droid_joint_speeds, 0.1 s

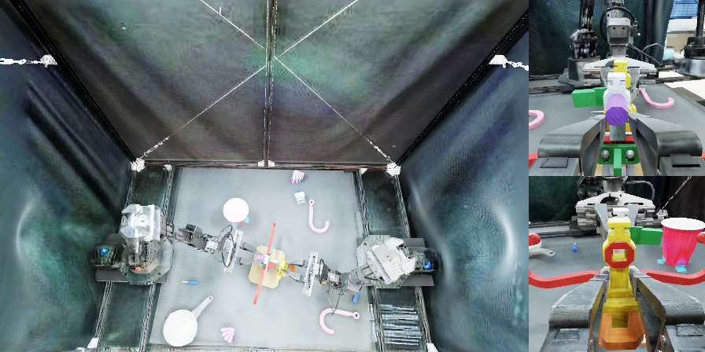R joints 26 21 60 41 -85 -5, -41 -69 119, 24 97 1, 97 -24 -1, 18. L joints 9 15 55 23 -73 -6, -14 21 134, -23 -97 -1, -97 23 0, 19. Camera -219 16 1240, 44 -1 -90, 1 -100 1

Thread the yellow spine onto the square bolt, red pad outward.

[0.00, 0.01, -0.01, 0.00, 0.00, -0.01, 1.00, 0.00, 0.02, 0.00, 0.00, -0.01, 0.01, 0.90]
